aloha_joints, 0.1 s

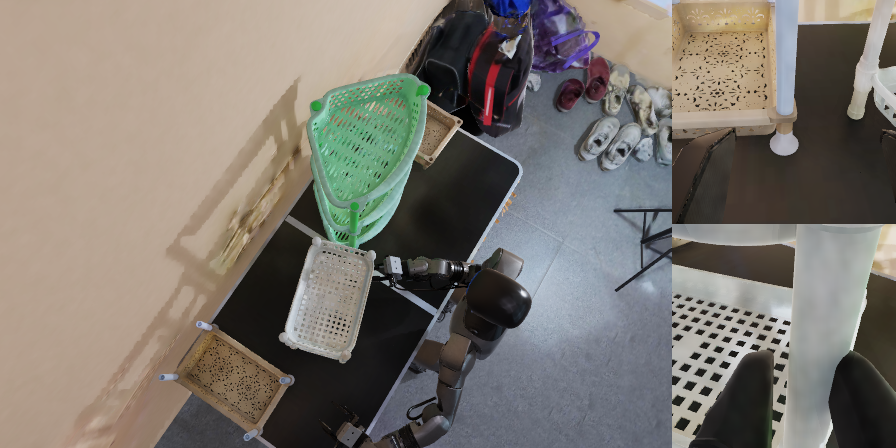R joints -19 3 23 -20 -5 37 14, 315 55 138, 75 63 -17, 64 -77 -1, 19. L joints 21 59 45 37 -54 -2 -62, 196 450 175, 97 -9 -23, -9 -100 2, 54. Camera 240 350 1669, 15 -24 -96, -84 -54 0
[0.362, 1.030, 0.780, 0.644, -0.938, -0.036, -1.084, 0.67, -0.336, 0.052, 0.407, -0.352, -0.085, 0.646, 0.242, 0.23]

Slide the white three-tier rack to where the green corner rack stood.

[0.376, 1.042, 0.817, 0.666, -0.950, -0.021, -1.074, 0.68, -0.394, 0.069, 0.439, -0.280, -0.066, 0.651, 0.172, 0.00]
